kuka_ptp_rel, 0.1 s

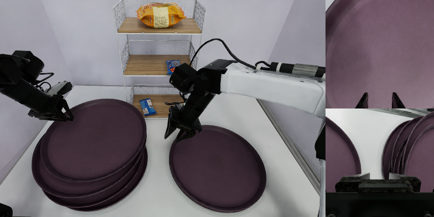R joints 47 117 106 -65 -25 50, 252 -25 169, -17 45 -88, 3 89 45, 37. L joints -1 84 71 -60 21 3, 311 331 189, 26 -35 -90, -18 -93 31, 29. Camera -84 5 589, 75 0 -66, 1 -100 1

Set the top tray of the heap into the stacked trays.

R: PTP_REL {A1 1.23, A2 1.44, A3 2.75, A4 -0.32, A5 0.85, A6 2.04}
R: GRIP(37.9)
L: PTP_REL {A1 2.78, A2 1.83, A3 1.62, A4 -1.53, A5 0.94, A6 3.33}
